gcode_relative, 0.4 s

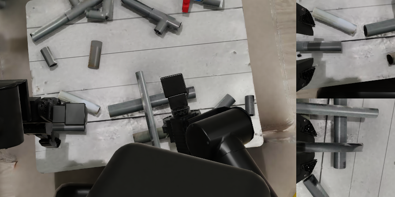R 299 -54 52, 29 -2 -96, 25 -96 9, 20. L 273 264 67, 0 -14 -99, -100 -1 0, 47. Camera 119 29 1308, 18 0 -98, 2 -100 0

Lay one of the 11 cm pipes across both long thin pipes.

T1 G91 G1 X0.5 Y-1.7 Z20.0 A0.1 B0.1 C-0.4 S31.6
T2 G91 G1 X1.0 Y-0.8 Z-34.9 A0.1 B0.3 C1.3 S47.8
